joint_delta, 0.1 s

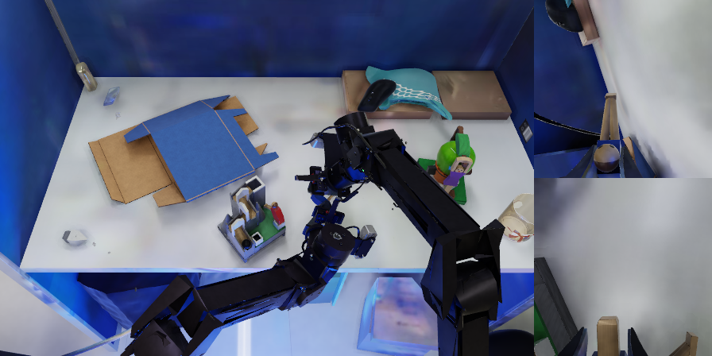R joints 14 124 108 -50 -19 11, 490 -132 83, 27 38 -88, 14 -92 -36, 23. L joints -56 138 96 19 -38 87, 447 -149 80, 91 -25 -33, -27 26 -93, 13. Camera -6 3 854, 57 -3 -82, -6 -100 0

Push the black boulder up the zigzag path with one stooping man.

R498497496507505502501 L495501499504497504487
